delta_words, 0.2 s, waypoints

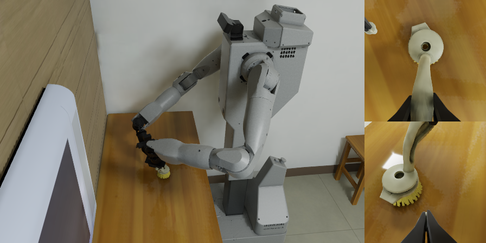R -181 1260 1486, 36 54 -76, -90 1 -43, 2. L -125 1217 1362, 7 91 41, 96 6 -29, 22. Camera 1343, 0 56 83, 100 0 0

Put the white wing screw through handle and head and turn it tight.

R right 31 up 5 near 2 tipnear 1 ccw 9 close 2 L close 22
